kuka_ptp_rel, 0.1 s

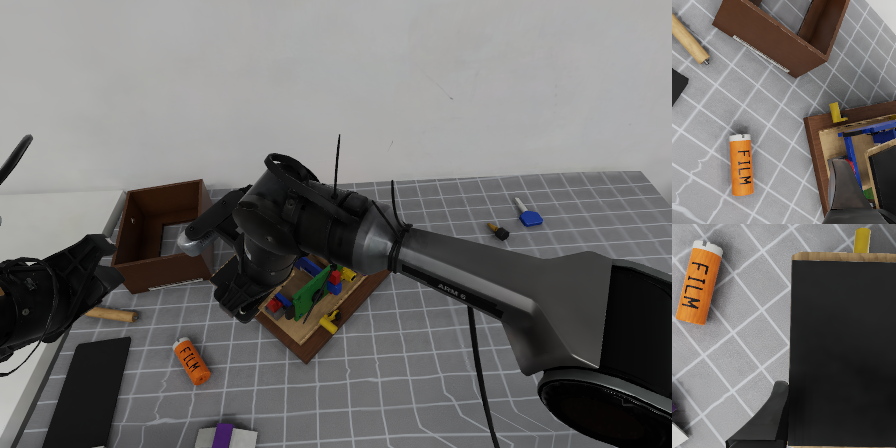R joints 60 126 -118 -6 64 7, 290 150 164, 24 26 -94, 80 -59 4, 84. L joints -1 48 -45 -1 53 -44, 224 298 263, 64 -5 -77, 49 -74 46, 23. Camera 11 38 597, 66 2 -75, 0 -100 -3

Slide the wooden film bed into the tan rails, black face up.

R: PTP_REL {A1 0.20, A2 1.83, A3 -1.75, A4 1.07, A5 0.76, A6 0.73}
R: GRIP(42.7)
L: GRIP(22.3)
